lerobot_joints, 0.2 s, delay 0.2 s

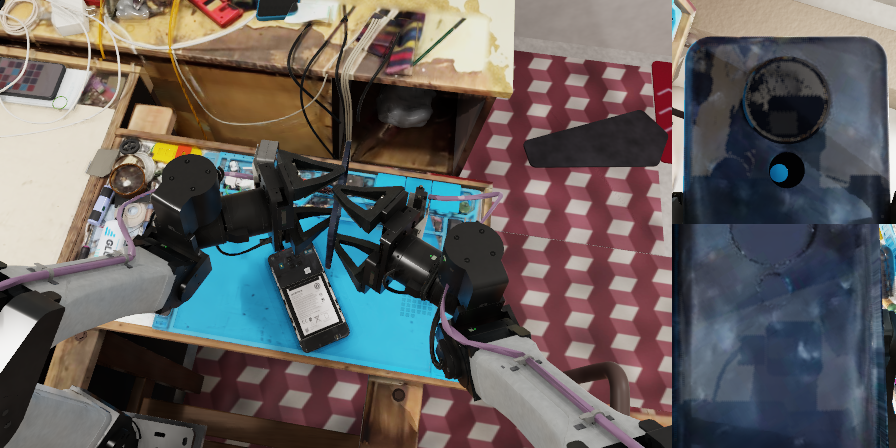R joints 24 85 27 46 -38 99, 304 -1 196, 46 87 -16, -32 -1 -95, 86. L joints -19 93 31 50 43 -97, 339 15 188, 46 -87 -15, 30 0 95, 76. Camera 53 -37 798, 37 6 -93, 16 -99 0
{"right_j1.pos": 24.0, "right_j2.pos": 84.5, "right_j3.pos": 26.6, "right_j4.pos": 46.3, "right_j5.pos": -37.8, "right_j6.pos": 98.9, "right_grip.pos": 95, "left_j1.pos": -18.6, "left_j2.pos": 93.1, "left_j3.pos": 31.4, "left_j4.pos": 49.8, "left_j5.pos": 43.0, "left_j6.pos": -97.3, "left_grip.pos": 84}

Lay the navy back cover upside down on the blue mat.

{"right_j1.pos": 24.0, "right_j2.pos": 84.7, "right_j3.pos": 26.7, "right_j4.pos": 47.1, "right_j5.pos": -38.4, "right_j6.pos": 98.9, "right_grip.pos": 79, "left_j1.pos": -18.6, "left_j2.pos": 93.1, "left_j3.pos": 31.4, "left_j4.pos": 49.8, "left_j5.pos": 43.0, "left_j6.pos": -97.3, "left_grip.pos": 80}
